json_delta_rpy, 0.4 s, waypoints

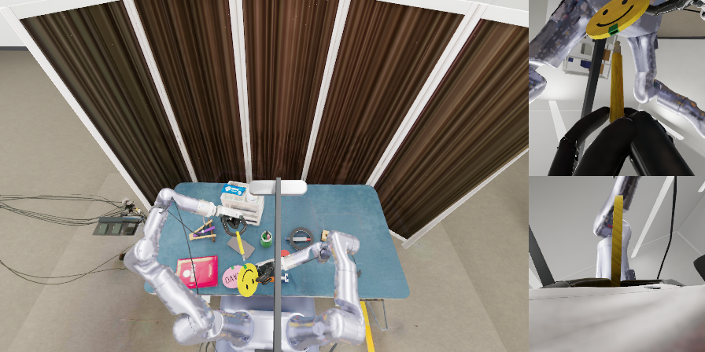R 168 66 283, -56 54 63, 18 82 -54, 6, tips -11 100 105, -30 104 136, -31 74 86, -43 74 67, -58 71 57. L 298 133 437, -87 -46 -20, 50 -84 -23, 12, tips 17 98 110, 43 106 138, 34 77 77, 47 83 63, 62 81 51. Camera -63 18 1289, 62 2 -79, 3 -100 0

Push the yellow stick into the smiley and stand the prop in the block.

{"right": {"position": {"x": -0.2, "y": -0.2, "z": -1.1}, "rotation": {"roll": 0.0, "pitch": -0.2, "yaw": 0.1}, "grip": 0.00, "thumb": {"thumb_x": -0.1, "thumb_y": 0.0, "thumb_z": 0.1}, "index": {"index_x": 0.0, "index_y": -0.2, "index_z": -0.1}}, "left": {"position": {"x": -2.4, "y": 2.0, "z": -4.7}, "rotation": {"roll": -1.3, "pitch": -0.5, "yaw": -0.5}, "grip": 0.00, "thumb": {"thumb_x": 0.0, "thumb_y": 0.0, "thumb_z": 0.1}, "index": {"index_x": 0.0, "index_y": -0.2, "index_z": -0.1}}}
